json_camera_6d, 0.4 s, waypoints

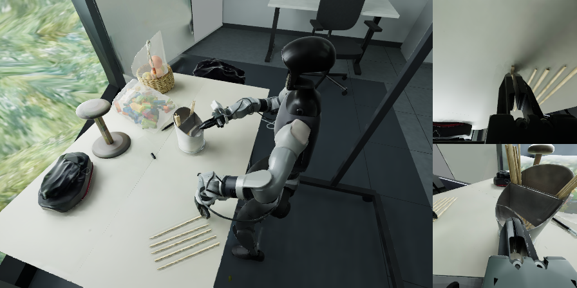R -61 -70 949, -91 41 -7, -36 -68 64, 0. L -45 245 794, -13 75 65, 43 63 -64, 3. Camera 757, 0 -69 -72
{"right": {"position": [-0.061, -0.070, 0.949], "rotation": [-0.215, -0.611, -0.762, -0.359, -0.676, 0.643], "gripper": 0.000}, "left": {"position": [-0.045, 0.245, 0.794], "rotation": [0.894, -0.196, 0.403, 0.429, 0.633, -0.644], "gripper": 0.003}}

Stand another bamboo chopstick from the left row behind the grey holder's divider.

{"right": {"position": [-0.060, -0.066, 0.956], "rotation": [-0.242, -0.605, -0.759, -0.354, -0.673, 0.649], "gripper": 0.000}, "left": {"position": [-0.046, 0.235, 0.789], "rotation": [0.878, -0.231, 0.418, 0.463, 0.631, -0.622], "gripper": 0.000}}
